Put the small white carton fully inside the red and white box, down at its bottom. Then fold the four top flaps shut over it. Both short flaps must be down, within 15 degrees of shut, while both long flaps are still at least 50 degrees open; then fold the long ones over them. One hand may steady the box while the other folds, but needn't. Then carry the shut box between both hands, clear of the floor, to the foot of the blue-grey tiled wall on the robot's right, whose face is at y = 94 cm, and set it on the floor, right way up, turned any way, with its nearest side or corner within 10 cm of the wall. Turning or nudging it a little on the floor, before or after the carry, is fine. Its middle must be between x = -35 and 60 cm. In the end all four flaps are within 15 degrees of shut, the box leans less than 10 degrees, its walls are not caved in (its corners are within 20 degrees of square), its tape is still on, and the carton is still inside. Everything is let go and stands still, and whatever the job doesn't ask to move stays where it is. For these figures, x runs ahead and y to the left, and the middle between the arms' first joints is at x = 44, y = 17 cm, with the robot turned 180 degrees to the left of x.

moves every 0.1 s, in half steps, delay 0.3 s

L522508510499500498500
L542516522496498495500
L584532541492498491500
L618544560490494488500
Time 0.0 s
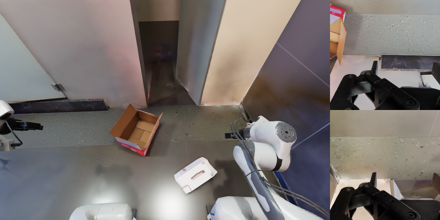C550 R595682355497589546400498497088e585635206 L339646346498589545400500496087e418615229

L646554573487494485500
L661560582486492483500
L666562585487492482500
L664564586487490482500
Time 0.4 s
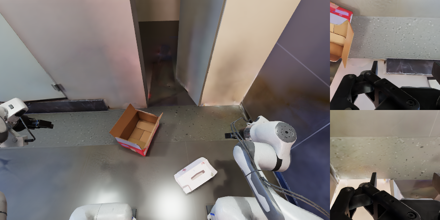C550 R595682355497589546400498497088e585635206 L353651353502592539400503496087e420614231

L665564584487490482500
L666564579487490482500
L669564567487490482500
L673564556486488480500
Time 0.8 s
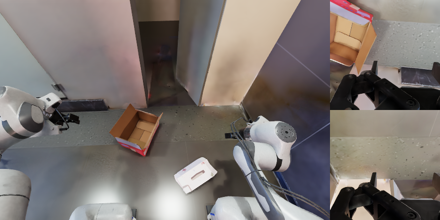C550 R595682355497589546400498497088e585635206 L378661365508595531401511493087e421613235

L676566535485488479500
L679564519485488479500
L679564498485488479500
L680562484485488479500
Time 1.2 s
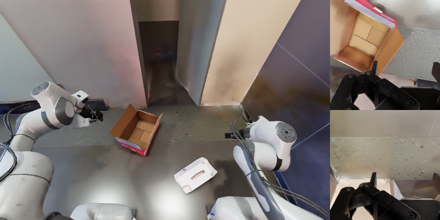C550 R595682355497589546400498497088e585635206 L404672373515596523402518489087e422611241

L678562463485488479500
L676560448485488479500
L672558431485488479500
L668554416486488478500
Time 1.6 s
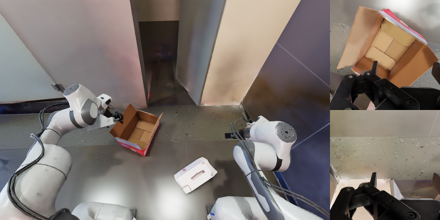C550 R595682355497589546400498497088e585635206 L434684371525596512405527483087e423610243

L662550403486488478500
L655548393488488479500
L652546385488488479500
L649544382488488479500
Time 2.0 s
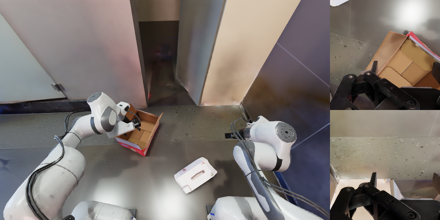C550 R595682355497589546400498497088e585635206 L456692362533594504408533477087e424611240

L648546381488486479500
L646548382488486479500
L643558384487486482500
L640568390487488482500
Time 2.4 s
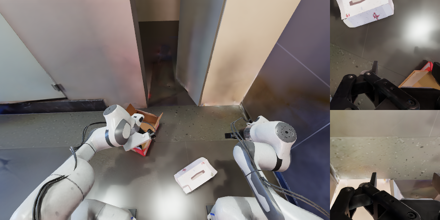C550 R595682355497589546400498497088e585635206 L479700345542591496412539471087e422613235

L632588399487488482500
L624604408486488483500
L599634432487490488500
L582658454489492491500
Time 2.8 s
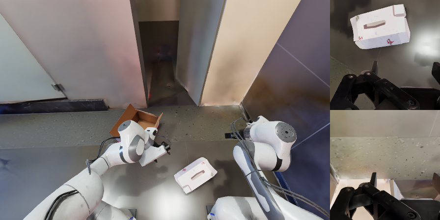C550 R595682355497589546400498497088e585635206 L501710328550586491418545465087e420613234

L559672477492496494500
L546678493493498495500
L534652503
L532620513497500500500
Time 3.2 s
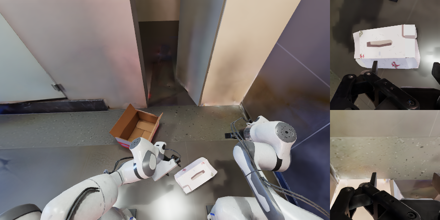C550 R595682355497589546400498497088e585635206 L515729317558581488423548458087e424610246

L528572518
L525534521
L520510520
L515496518506498498500
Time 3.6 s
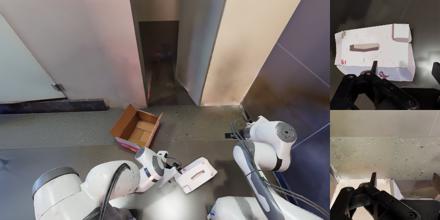C550 R595682355497589546400498497088e585635206 L517750315557580485423546456087e437608264

L512492514507498496500
L510492512506498498500
L508494506
L505496503
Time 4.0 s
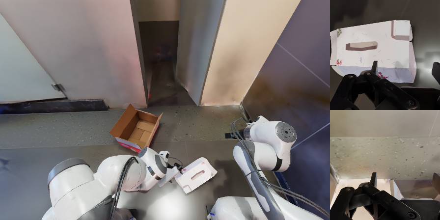C550 R595682355497589546400498497088e585635206 L518752317557580485423547456087e441609268

L503498503
hold
hold
hold
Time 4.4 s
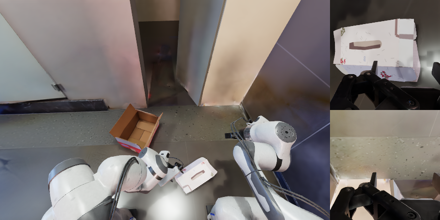C550 R595682355497589546400498497088e585635206 L519751317558580487424548456087e441609268

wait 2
L513520497
L529538494
L549566493
L563588491
L566594491
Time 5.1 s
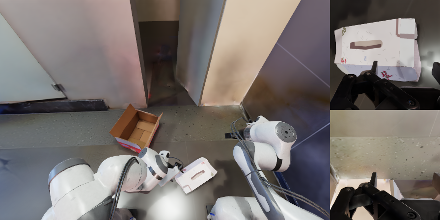C550 R595682355497589546400498497088e585635206 L520752318559580488425549456087e443610270

L563592494
L544566499
L528542502
L514520504500500500482
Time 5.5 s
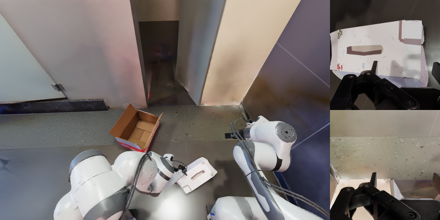C550 R595682355497589546400498497088e585635206 L528762315559580487425549456087e451613278

L508506504500500500482
L506500500502500499486
L504500502
hold
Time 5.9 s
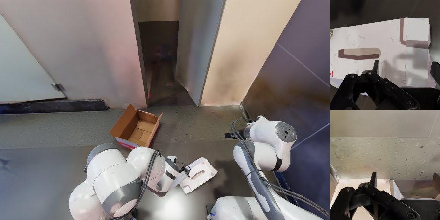C550 R595682355497589546400498497088e585635206 L531767316558580487424548456074e458616283

hold
hold
hold
hold
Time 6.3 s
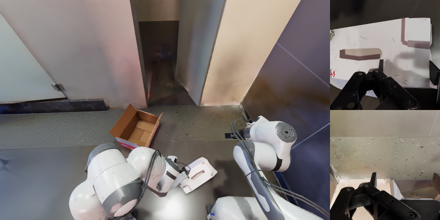C550 R595682355497589546400498497088e585635206 L532767316558580487424548457070e458616284

hold
hold
L502496499498500501480
L502492499498500501480
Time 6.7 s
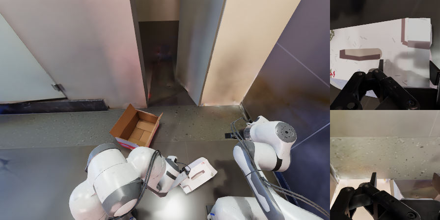C550 R595682355497589546400498497088e585635206 L531767316558580487424548457070e458617284

L500488497498500501465
L499482498498500501475
L499478498498500501469
L496476498498500501478
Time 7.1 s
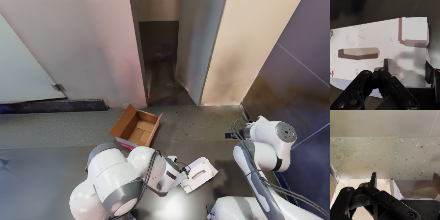C550 R595682355497589546400498497088e585635206 L532767316559580487424549457047e458617284

L495478497498500501472
L493480495498500501482
L492482494497500503485
L492484494497500503492
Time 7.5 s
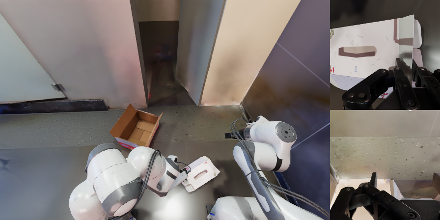C550 R595682355497589546400498497088e585635206 L532766317559580488424549457015e457616284

L491486492
L491486492
L491486492
L491490492
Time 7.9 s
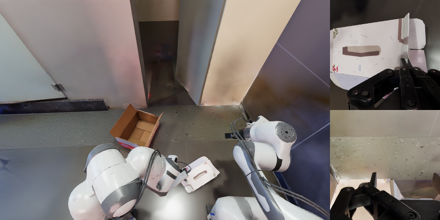C550 R595682355497589546400498497088e585635206 L533765317559580488424549457003e457616283

L494494492
L496498495
L499500496
hold
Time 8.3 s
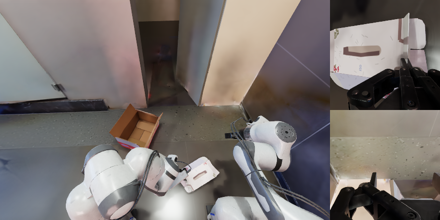C550 R595682355497589546400498497088e585635206 L532764316558580487424548457003e456615282

L504502499
L504502499
L504502499
L503502500
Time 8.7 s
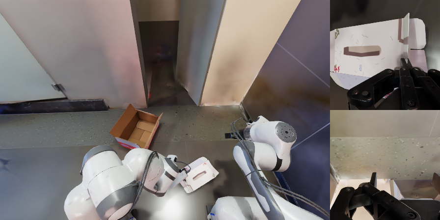C550 R595682355497589546400498497088e585635206 L531763316558580487424548457003e455615281

L503502500
L503502500
L503502500
L503502500
L503502500
L503502500
L503502500
L503502500
L503476500
L503452500
L505408503
L507370502
L510332502500494497497
L510308499500492497497
L510296499500492497497
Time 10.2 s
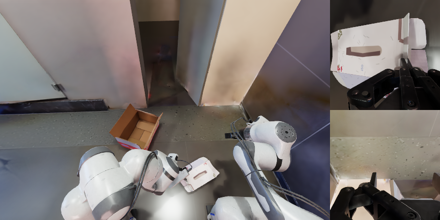C550 R595682355497589546400498497088e585635206 L534754318557581486423547457003e449612274

L510294499499490498497
L507298502497490500497
L506304510497490500497
L511306517497490500497
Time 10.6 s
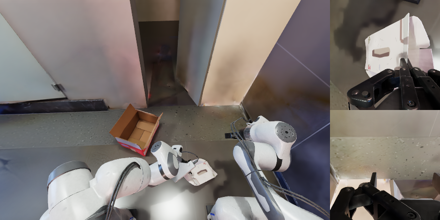C550 R595682355497589546400498497088e585635206 L539728319558581488424548455003e437609262

L518308521497490500497
L522308523498490501497
L526310525497490503497
L517312536497490503497
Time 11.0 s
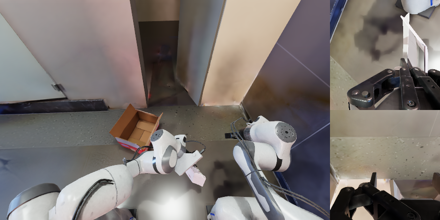C550 R595682355497589546400498497088e585635206 L542699321559580490427548452003e426609249

L509314545495488504497
L479326568495484504497
L454338588494482505497
L415376611494478505497
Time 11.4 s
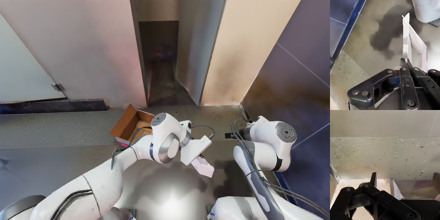C550 R595682355497589546400498497088e585635206 L545670324559580492429547448003e423610244

L389408625494478505497
L369452634492476506497
L361482633492478506497
L358502630492478506497
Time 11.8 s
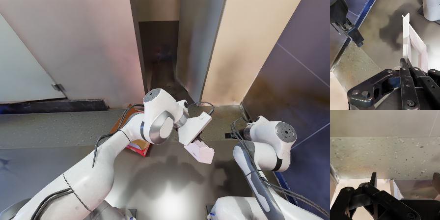C550 R595682355497589546400498497088e585635206 L535649337559581498435546440003e424610245

L359510627494480505497
L357512626495482504497
L354512625495484504497
L353510627495484504497
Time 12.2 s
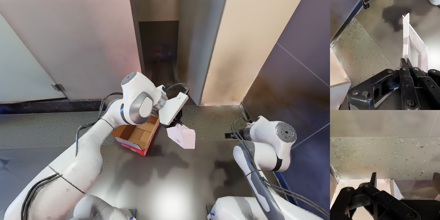C550 R595682355497589546400498497088e585635206 L513648356557582503443542429003e424609247

L354510628497484505497
L353510629497486505497
L354510631497486505497
L354510631497486505497
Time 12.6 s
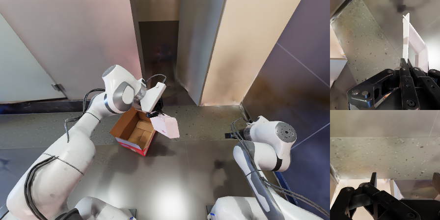C550 R595682355497589546400498497088e585635206 L491650374555583508453539421003e425609253

L352512632497486505497
L359512627497486505497
L364510625497488505497
L390508603497492505497
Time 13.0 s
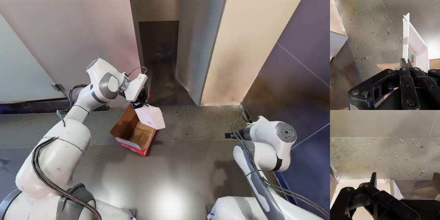C550 R595682355497589546400498497088e585635206 L468652392552584513462537415003e426608264

L416504584497496503497
L453498556
L478494536
L494490521503506497497
